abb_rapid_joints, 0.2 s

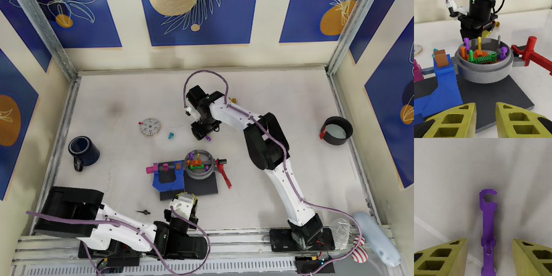R joints 36 139 115 -53 0 -3, 420 0 13, 16 13 -98, 64 -77 1, 35. L joints -98 85 27 -5 -74 -62, 128 52 105, 93 -26 -24, -27 -96 -1, 15. Camera -175 -7 977, 51 0 -86, -3 -100 -1
T_ROB_R: MoveAbsJ [36.3,139.2,114.8,-53.0,-0.3,-3.3], vmax, fine, tool0;
T_ROB_R: g_MoveTo 35.3;
T_ROB_L: MoveAbsJ [-98.5,85.4,26.8,-5.1,-74.5,-62.0], vmax, fine, tool0;
T_ROB_L: g_MoveTo 14.9;

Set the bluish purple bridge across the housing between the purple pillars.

T_ROB_R: MoveAbsJ [36.4,139.3,115.0,-53.0,-0.4,-3.3], vmax, fine, tool0;
T_ROB_R: g_MoveTo 0.0;
T_ROB_L: MoveAbsJ [-98.5,85.4,26.8,-5.1,-74.4,-62.0], vmax, fine, tool0;
T_ROB_L: g_MoveTo 15.8;
